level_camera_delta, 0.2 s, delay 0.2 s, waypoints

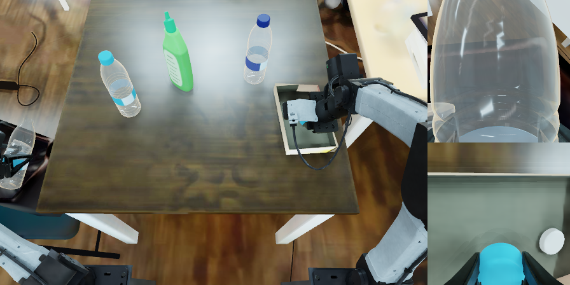R 246 718 415, -22 93 30, -8 -32 94, 32. L -579 815 359, 55 59 59, 81 -20 -55, 60. Camera 749, -1 90 43, 100 1 0

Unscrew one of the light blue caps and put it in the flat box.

R500500499501500501489 L506510494495500497493
